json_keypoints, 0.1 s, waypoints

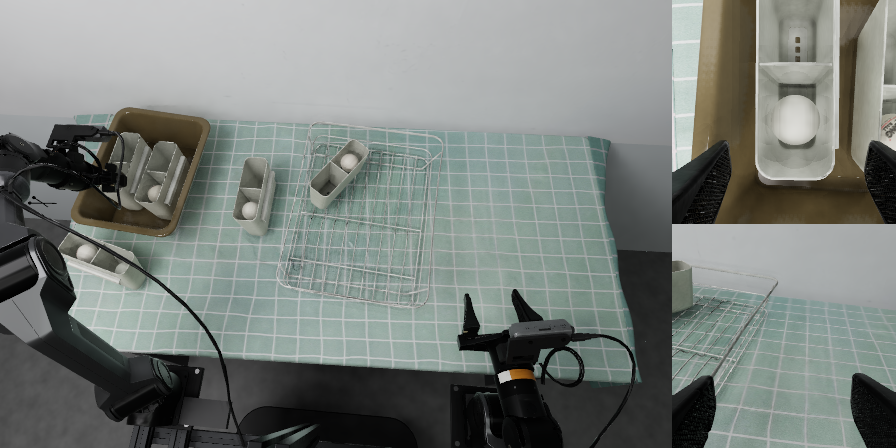R 176 -281 174, 95 10 -29, 13 -99 8, 74. L 393 474 131, 39 -9 -91, -5 -100 8, 75. Camera -16 -29 908, 40 3 -92, 6 -100 0
{"right": {"points": [61.5, -293.1, 209.3, 169.4, -234.4, 170.3, 181.7, -327.4, 177.6]}, "left": {"points": [345.9, 484.7, 240.6, 390.8, 426.6, 134.6, 395.5, 520.8, 127.1]}}

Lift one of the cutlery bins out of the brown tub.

{"right": {"points": [74.8, -275.5, 262.5, 159.9, -199.8, 202.1, 194.3, -286.5, 215.3]}, "left": {"points": [351.3, 479.4, 204.2, 398.0, 422.2, 98.6, 403.9, 515.7, 92.3]}}
